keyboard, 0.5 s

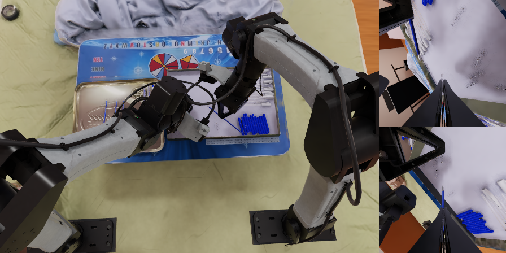R 101 641 236, -28 89 -37, 59 46 66, 1. L 13 670 277, 45 71 55, -45 71 -54, 4. Camera 715, 3 95 30, 100 -3 0

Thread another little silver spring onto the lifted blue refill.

R> x1 L> x2
